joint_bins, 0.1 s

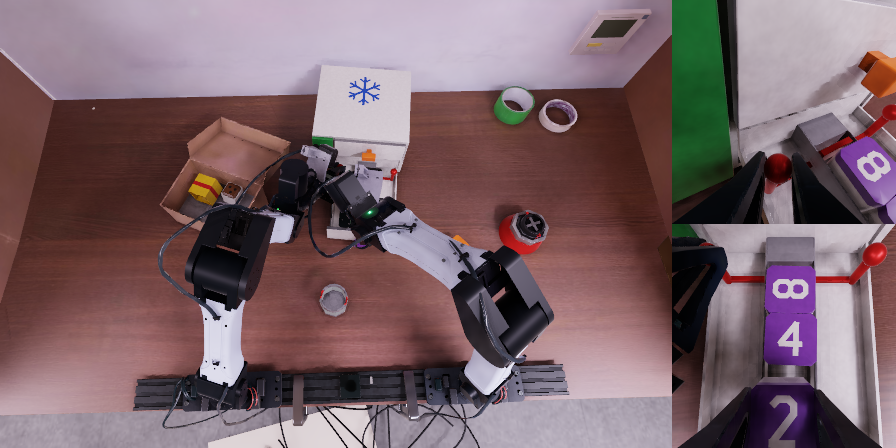R joints 36 108 71 -27 21 39, 383 -35 77, 54 -4 -84, -11 -99 -2, 40. L joints -19 127 61 43 22 -5, 498 17 56, 70 -62 -36, -58 -78 22, 17. Camera 29 34 894, 36 -1 -93, -2 -100 0

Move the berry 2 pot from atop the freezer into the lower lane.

129 128 131 126 128 129 54 128 128 128 128 128 128 0
